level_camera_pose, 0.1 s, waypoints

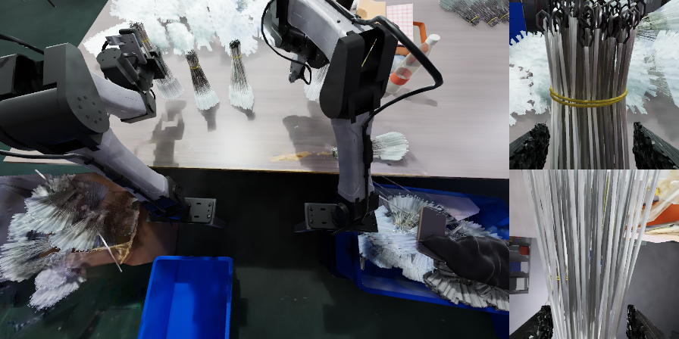R 222 356 525, 84 46 29, -34 1 94, 48. L -347 360 558, -4 2 100, 100 -1 4, 56. Camera 560, -2 93 37, 100 2 0
R556589381584546529466501594048 L413590390496502600600499504056

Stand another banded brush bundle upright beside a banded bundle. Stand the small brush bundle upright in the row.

R555597382584546530466500594005 L413597390496501600600498504015
